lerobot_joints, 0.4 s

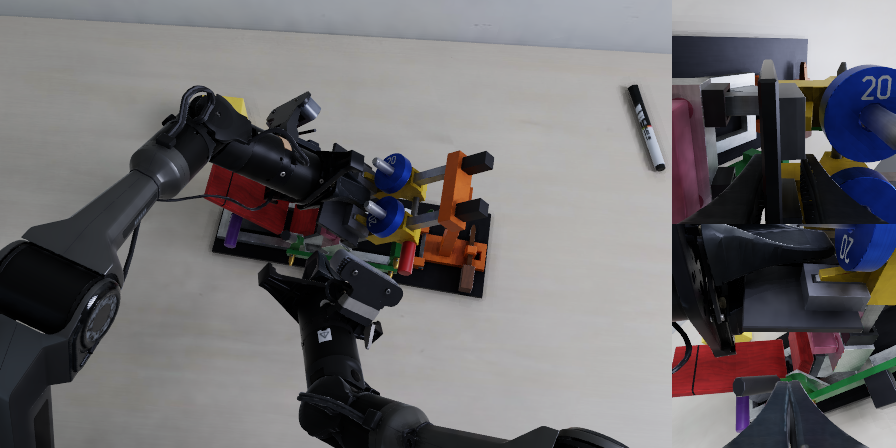R joints 69 109 -57 87 -45 -6, 306 40 134, 86 21 -47, -15 -77 -63, 0. L joints -18 122 -89 -58 59 14, 400 6 132, 3 -75 -66, -4 -66 75, 19. Camera -1 -14 951, 40 4 -91, 10 -99 0
{"right_j1.pos": 68.8, "right_j2.pos": 108.8, "right_j3.pos": -56.8, "right_j4.pos": 86.6, "right_j5.pos": -45.2, "right_j6.pos": -6.3, "right_grip.pos": 0, "left_j1.pos": -18.1, "left_j2.pos": 121.8, "left_j3.pos": -89.2, "left_j4.pos": -58.2, "left_j5.pos": 58.7, "left_j6.pos": 14.3, "left_grip.pos": 19}

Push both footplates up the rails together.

{"right_j1.pos": 68.8, "right_j2.pos": 108.8, "right_j3.pos": -56.8, "right_j4.pos": 86.6, "right_j5.pos": -45.2, "right_j6.pos": -6.3, "right_grip.pos": 0, "left_j1.pos": -18.0, "left_j2.pos": 121.7, "left_j3.pos": -88.8, "left_j4.pos": -58.2, "left_j5.pos": 58.6, "left_j6.pos": 14.0, "left_grip.pos": 19}
